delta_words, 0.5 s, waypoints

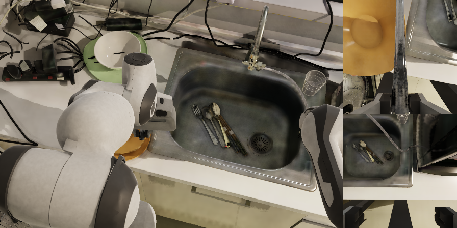R 403 876 385, 0 100 7, 97 2 -26, 78. L -87 1048 474, -2 96 -28, 100 1 -5, 18. Camera 1415, 0 89 46, 100 0 0

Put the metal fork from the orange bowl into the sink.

R open 1 L right 175 down 49 away 87 tipaway 10 ccw 7 close 4
